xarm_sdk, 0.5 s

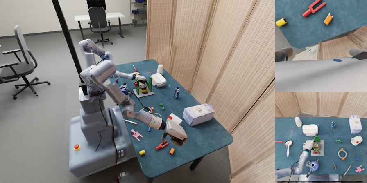R 359 -647 216, 0 0 -100, 94 -33 0, 103, tips -14 79 134, -22 169 132, -28 82 82, -48 88 81, -64 89 70. L 445 51 43, 5 -49 -87, 98 -15 14, 46, tips -16 101 114, -2 140 136, 8 89 66, 27 85 67, 45 85 61. Camera 66 -923 873, 24 73 -65, 95 -32 -1
right.set_servo_cartesian([358.7, -647.0, 215.7, 179.9, 0.0, 70.5])
right.set_gripper_position(850)
right.move_thumb(-14.5, 79.1, 134.1)
right.move_index(-22.0, 169.0, 131.8)
right.move_middle(-28.0, 81.9, 82.0)
right.move_ring(-47.9, 87.6, 81.0)
right.move_little(-64.2, 89.4, 69.9)
left.set_servo_cartesian([445.4, 50.5, 42.6, 170.8, 28.2, 76.8])
left.set_gripper_position(384)
left.move_thumb(-16.4, 101.5, 113.8)
left.move_index(-2.2, 140.1, 136.4)
left.move_middle(8.2, 88.7, 66.3)
left.move_ring(27.2, 85.4, 67.3)
left.move_little(45.0, 84.7, 60.8)

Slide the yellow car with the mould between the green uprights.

right.set_servo_cartesian([358.9, -646.9, 216.0, 179.9, -0.1, 70.5])
left.set_servo_cartesian([445.8, 31.5, 42.6, 170.8, 28.5, 77.0])
left.set_gripper_position(2)
left.move_thumb(-16.4, 101.3, 113.9)
